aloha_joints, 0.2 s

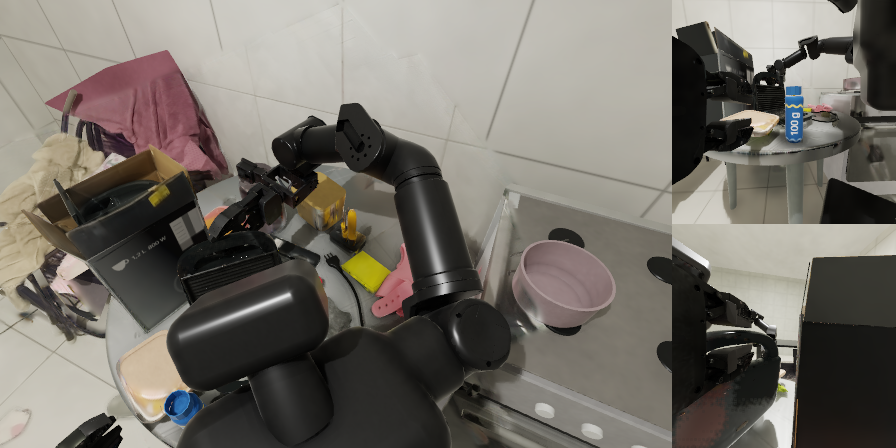R joints 62 -160 -36 -64 -137 58 85, 429 0 240, -36 93 -5, 11 -2 -99, 33. L joints 90 62 66 -115 -55 -55 40, 238 285 104, 43 -88 -18, -8 16 -98, 27. Camera -111 20 808, 60 -33 -73, -50 -87 -1
[1.566, 1.080, 1.145, -2.004, -0.968, -0.956, 0.691, 0.33, 1.083, -2.800, -0.628, -1.120, -2.388, 1.006, 1.479, 0.40]

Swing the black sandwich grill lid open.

[1.566, 1.080, 1.145, -2.004, -0.968, -0.956, 0.691, 0.34, 1.083, -2.800, -0.629, -1.120, -2.389, 1.004, 1.479, 0.52]
